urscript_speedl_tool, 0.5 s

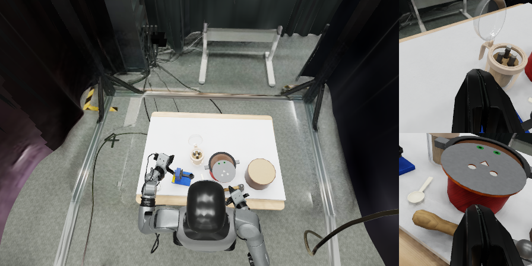R 152 1105 320, -39 30 87, 87 -17 46, 0. L -138 1029 456, 49 34 80, 85 0 -53, 0. Camera 1224, 0 87 50, 100 0 0

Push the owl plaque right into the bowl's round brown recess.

speedl(in_tool([0.005, -0.008, -0.003, 0.35, -0.48, -1.04]), a=5) # right
rq_move(255) # right
speedl(in_tool([0.000, 0.000, 0.000, 0.00, 0.00, 0.00]), a=5) # left
rq_move(255) # left
